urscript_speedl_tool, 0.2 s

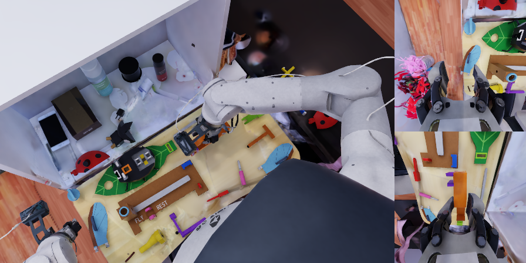R 18 1025 300, -21 97 -15, -57 0 82, 28. L -390 1009 15, -24 91 35, 82 0 57, 59. Camera 1150, 0 95 30, 100 0 0

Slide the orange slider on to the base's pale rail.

speedl(in_tool([0.074, -0.126, 0.010, -0.03, -0.01, 0.07]), a=5) # right
rq_move(255) # right
speedl(in_tool([0.000, 0.000, 0.000, 0.00, 0.00, 0.00]), a=5) # left
rq_move(133) # left
